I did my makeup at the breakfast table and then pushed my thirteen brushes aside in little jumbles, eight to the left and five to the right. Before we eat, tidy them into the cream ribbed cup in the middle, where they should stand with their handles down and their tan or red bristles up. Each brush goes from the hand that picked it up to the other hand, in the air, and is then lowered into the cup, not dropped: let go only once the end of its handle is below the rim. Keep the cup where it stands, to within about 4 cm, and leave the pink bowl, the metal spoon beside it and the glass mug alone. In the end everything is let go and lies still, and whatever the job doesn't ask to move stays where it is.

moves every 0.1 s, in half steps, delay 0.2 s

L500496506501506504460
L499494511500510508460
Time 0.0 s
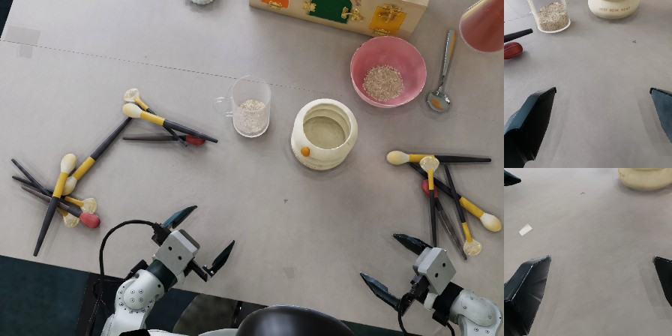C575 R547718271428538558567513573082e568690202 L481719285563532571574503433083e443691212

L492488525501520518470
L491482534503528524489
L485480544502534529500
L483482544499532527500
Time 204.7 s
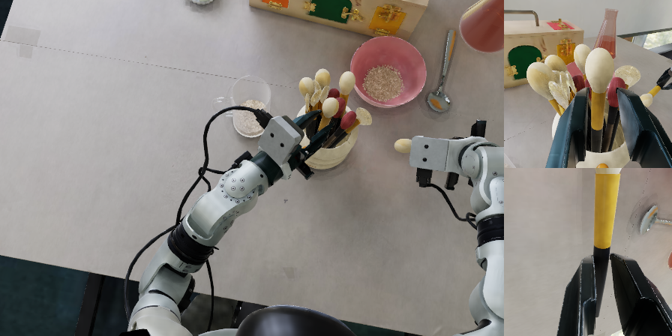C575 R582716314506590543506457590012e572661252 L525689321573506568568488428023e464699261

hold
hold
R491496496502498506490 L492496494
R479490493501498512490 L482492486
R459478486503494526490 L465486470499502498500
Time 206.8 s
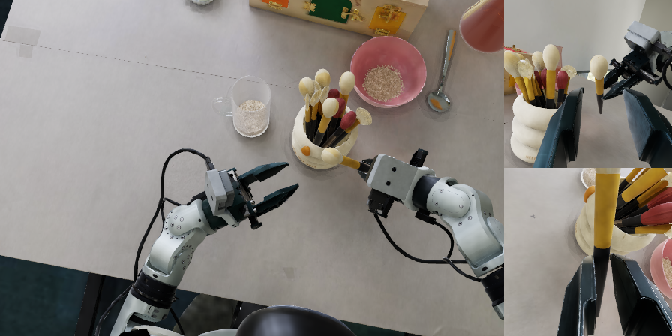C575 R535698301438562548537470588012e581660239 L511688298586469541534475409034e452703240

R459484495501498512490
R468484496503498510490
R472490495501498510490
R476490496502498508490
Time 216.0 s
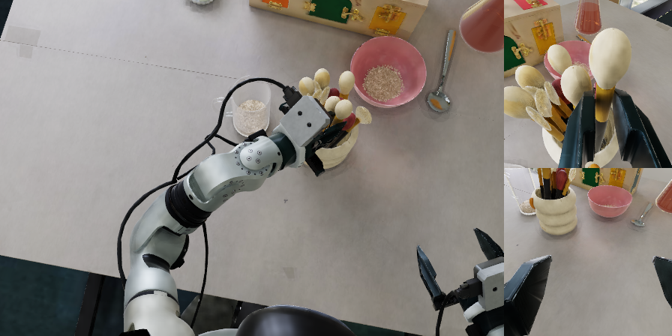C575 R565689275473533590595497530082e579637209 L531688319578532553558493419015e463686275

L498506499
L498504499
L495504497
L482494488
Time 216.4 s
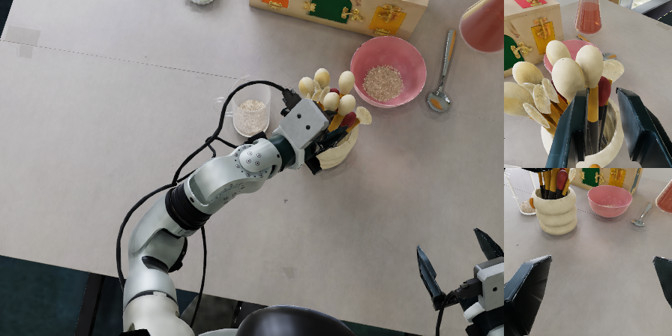C575 R565689275473533590595497530082e579637209 L531689319579531554558493419024e462687275

L469482479
L452472470
L442468462
L454474469
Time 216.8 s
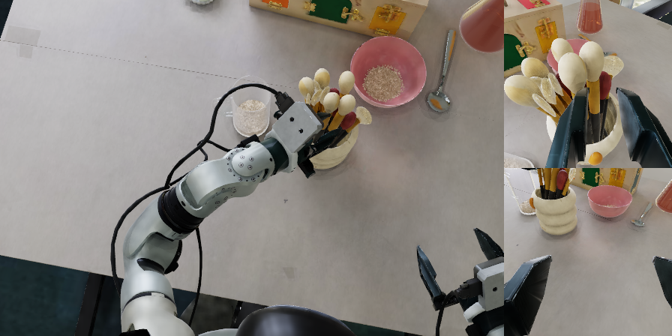C575 R565689275473533590595497530082e579637209 L526686317578531554558495419024e459687274

L450480470
L438486471
L428488472
L454488477
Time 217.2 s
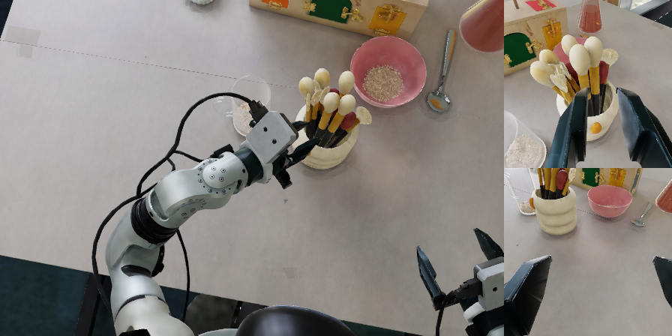C575 R565689275473533590595497530082e579637209 L514682312578531555559495419024e451687270

L461490480498502499540
L462494482498500499540
L460496484498500501540
L469496486498502499526
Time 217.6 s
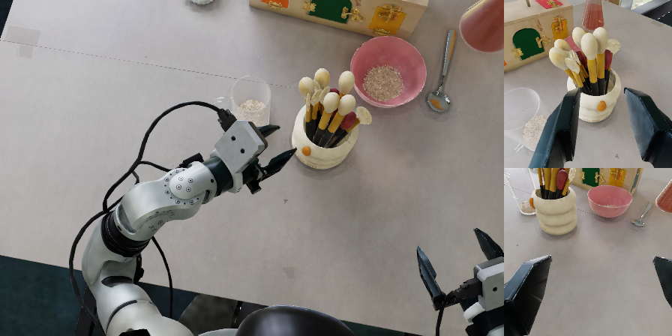C575 R565689275473533590595497530082e579637209 L507681309578531555559494419056e445686267

L474496489498500499514
L476500490
L479500493
L482504495
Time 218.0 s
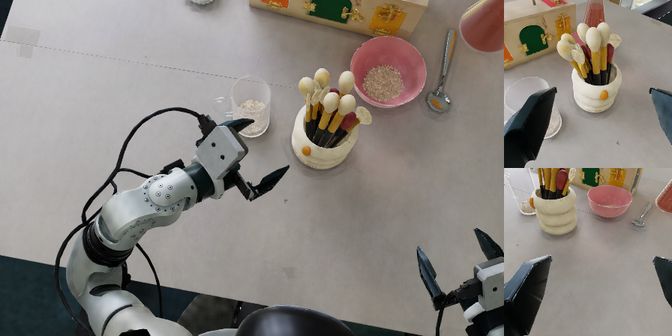C575 R565689275473533590595497530082e579637209 L502679307578530555558494419082e441685263

L484504494
L482504495
L484502494
L489504497
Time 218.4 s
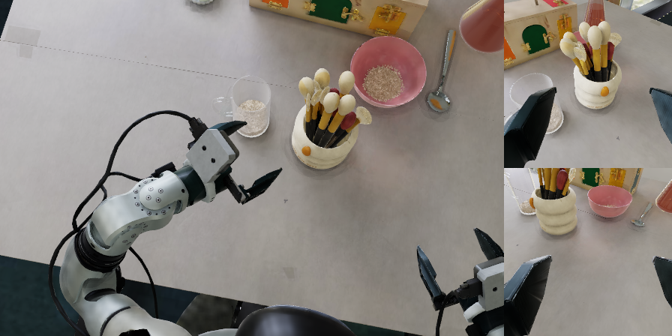C575 R565689275473533590595497530082e579637209 L500679306578530554558494419082e439685262

L493504498
L496506499
L496506499
L496508499
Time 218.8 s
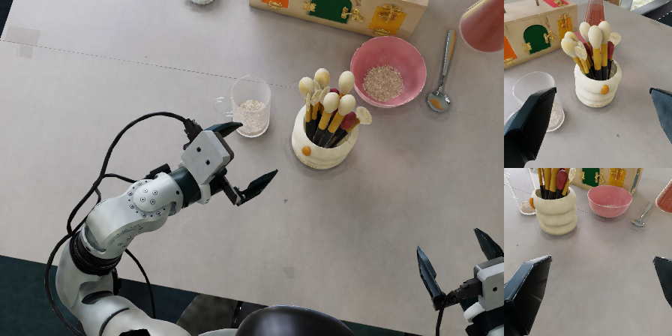C575 R565689275473533590595497530082e579637209 L499678306579529554558494419082e438685261

L496508499
L496506501
L498504501
hold
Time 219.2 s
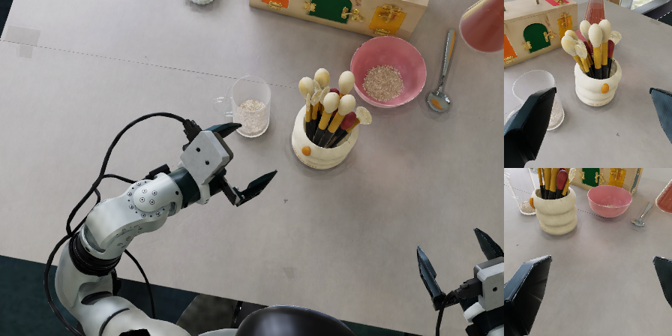C575 R565689275473533590595497530082e579637209 L499679306578530554558494419082e438685261

hold
hold
hold
hold
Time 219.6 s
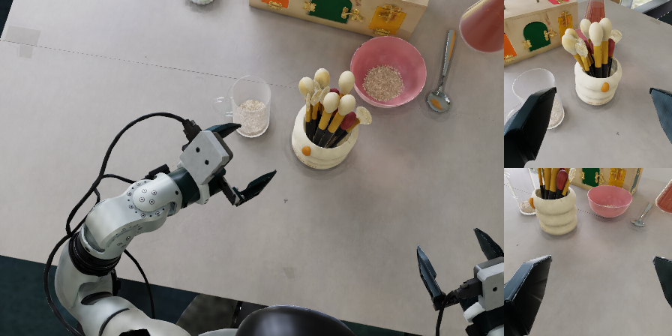C575 R565689275473533590595497530082e579637209 L499679306578530554559493419082e438685260

hold
hold
hold
hold
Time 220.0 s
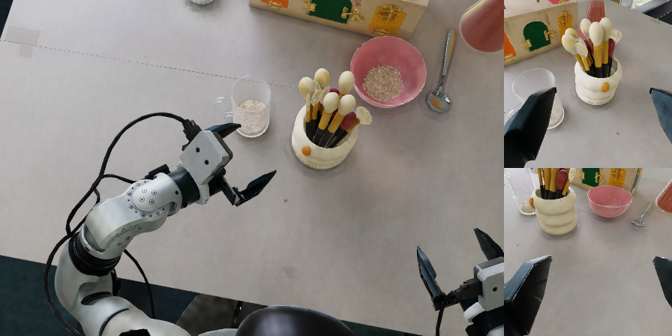C575 R565689275473533590595497530082e579637209 L499679306578531554559493419082e438685260

hold
hold
hold
hold
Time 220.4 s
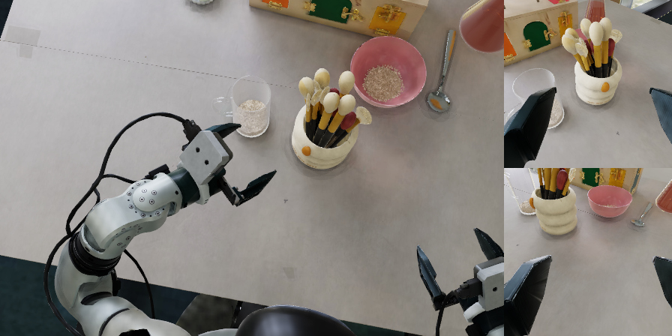C575 R565689275473533590595497530082e579637209 L499679306578531554559493419082e438685260

hold
hold
hold
hold
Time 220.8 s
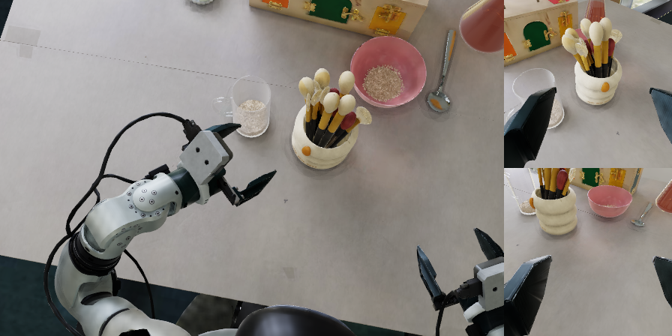C575 R565689275473533590595497530082e579637209 L498679306578531554559493419082e438685260

done
